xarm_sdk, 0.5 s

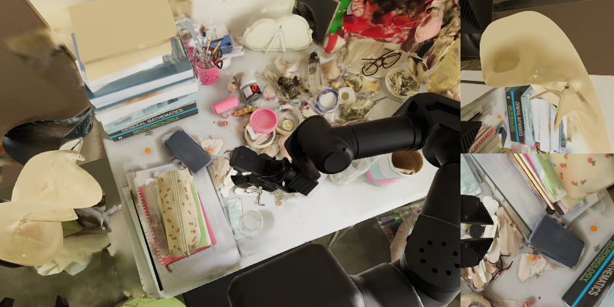R 346 -65 69, 34 36 -87, 73 -68 1, 19. L 260 452 217, 89 -36 -28, -36 -93 4, 108. Camera 168 38 991, 25 -11 -96, -41 -91 0
right.set_servo_cartesian([345.6, -64.7, 69.2, 179.7, -30.0, 47.0])
right.set_gripper_position(146)
left.set_servo_cartesian([260.2, 451.7, 216.9, 170.8, -73.8, -12.5])
left.set_gripper_position(850)

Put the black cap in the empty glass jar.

right.set_servo_cartesian([289.3, -73.9, 112.4, 179.4, -23.6, 60.6])
right.set_gripper_position(43)
